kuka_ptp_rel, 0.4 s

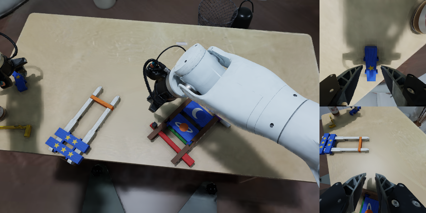R joints 0 -60 -19 -83 74 38 21, 489 8 123, 16 47 -87, 93 -36 -2, 21. L joints 4 -51 57 -31 16 -42 -18, 530 524 25, 20 16 -97, -60 80 1, 44. Camera 181 -62 745, 41 7 -91, 17 -99 0

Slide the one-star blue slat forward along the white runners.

R: GRIP(21.8)
L: PTP_REL {A1 2.94, A2 -1.58, A3 -0.35, A4 4.20, A5 -0.36, A6 -1.13, A7 1.22}
L: GRIP(0.0)
